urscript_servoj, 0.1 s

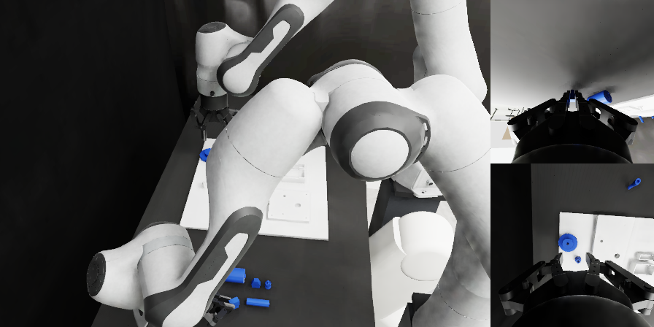R joints 11 22 -11 -120 7 143 34, 587 -239 101, 2 1 -100, -99 -12 -2, 50. L joints 0 39 11 -105 -23 101 -55, 468 266 32, -56 -39 -73, 57 -82 0, 11. Camera 345 798 880, 11 -76 -64, -99 -15 0
servoj([0.1990, 0.3895, -0.1871, -2.0988, 0.1252, 2.4976, 0.5971]) # right
rq_move(104) # right
servoj([-0.0042, 0.6868, 0.1947, -1.8302, -0.4051, 1.7692, -0.9648]) # left
rq_move(222) # left

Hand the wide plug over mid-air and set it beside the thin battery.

servoj([0.2032, 0.4680, -0.2072, -2.0252, 0.1498, 2.4789, 0.6580]) # right
rq_move(254) # left
